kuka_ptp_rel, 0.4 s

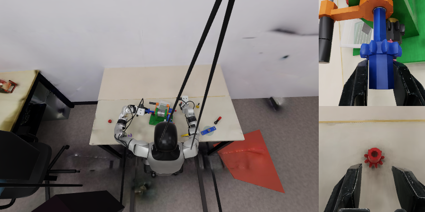R joints -53 -27 13 24 49 56 -21, 442 -157 53, 71 4 -70, 5 -100 0, 33. L joints -48 65 -32 23 -22 -27 -68, 334 141 131, 26 -76 -59, -83 14 -55, 22. Camera -179 24 1119, 49 2 -87, 1 -100 -1

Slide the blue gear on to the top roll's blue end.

R: GRIP(32.5)
L: PTP_REL {A1 0.28, A2 0.18, A3 -0.26, A4 -3.06, A5 0.47, A6 2.46, A7 1.54}
L: GRIP(0.0)
